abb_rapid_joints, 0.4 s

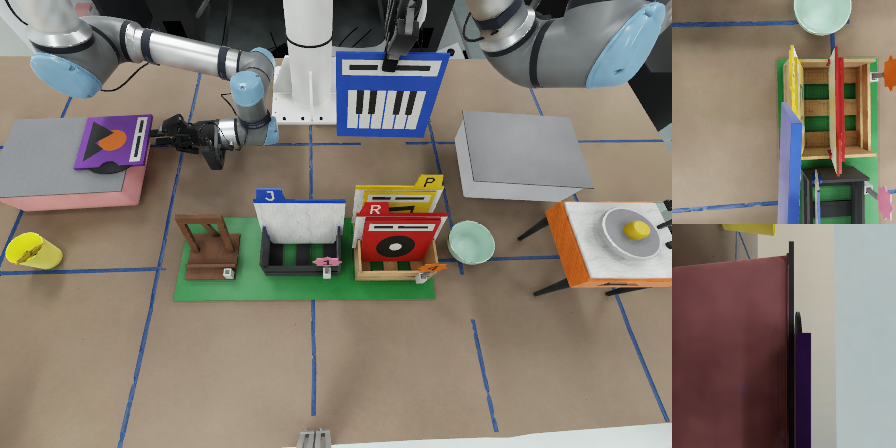R joints 11 -54 90 -170 79 82, 262 -413 115, 6 -100 -1, 0 -1 100, 31. L joints -52 -153 -122 -35 -123 -137, 432 130 476, 7 -6 -100, 99 -9 8, 6. Camera 853 14 801, -42 6 -91, 5 100 4
T_ROB_R: MoveAbsJ [11.4,-54.4,89.9,-170.1,79.2,81.7], vmax, fine, tool0;
T_ROB_R: g_MoveTo 31.0;
T_ROB_L: MoveAbsJ [-52.2,-152.8,-121.9,-35.3,-122.9,-137.4], vmax, fine, tool0;
T_ROB_L: g_MoveTo 5.9;

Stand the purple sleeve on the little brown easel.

T_ROB_R: MoveAbsJ [11.3,-54.2,88.8,-169.9,79.2,81.7], vmax, fine, tool0;
T_ROB_R: g_MoveTo 30.9;
T_ROB_L: MoveAbsJ [-52.4,-153.0,-118.7,-40.3,-124.2,-140.7], vmax, fine, tool0;
T_ROB_L: g_MoveTo 0.0;
